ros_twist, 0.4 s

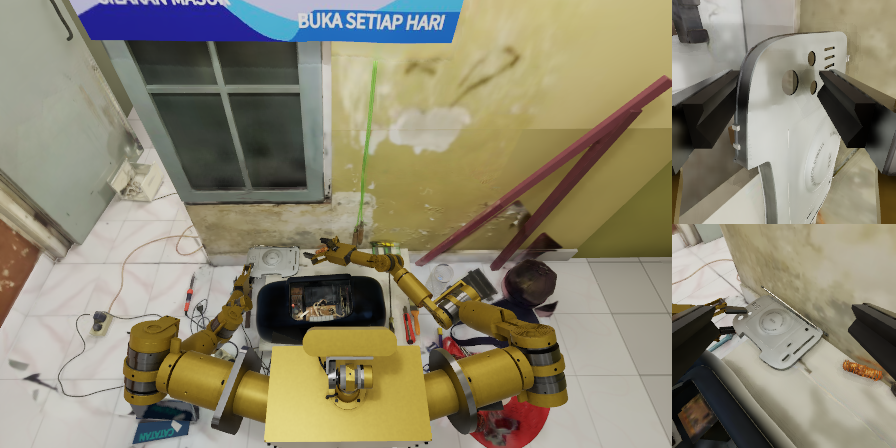R 600 112 467, 49 69 -53, 75 -64 -14, 91. L 636 424 178, 79 -4 -61, 61 -1 79, 56. Camera -183 32 1787, 56 -1 -83, -1 -100 1

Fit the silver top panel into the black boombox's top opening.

right_twist: {linear: {x: 0.000, y: 0.000, z: 0.000}, angular: {x: 0.00, y: 0.00, z: 0.00}}
right_gripper: {position: 0.091}
left_twist: {linear: {x: 0.008, y: -0.001, z: 0.048}, angular: {x: 0.01, y: -0.15, z: -0.19}}
left_gripper: {position: 0.047}
